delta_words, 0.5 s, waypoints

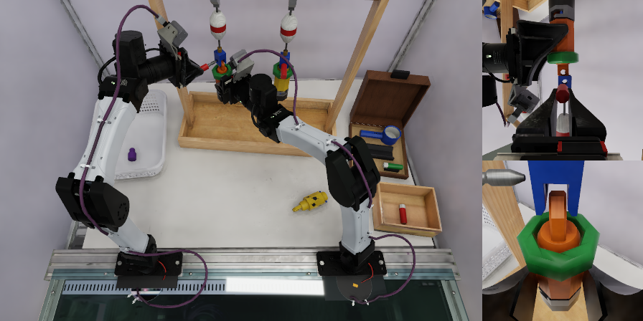R -70 673 668, -62 0 78, 78 0 62, 44. L -131 573 619, 76 23 61, -62 -1 78, 16. Camera 948, -2 87 50, 100 2 0

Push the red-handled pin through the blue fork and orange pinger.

R right 2 up 9 away 3 tipleft 1 close 14 L left 1 down 5 away 1 tipnear 1 close 16
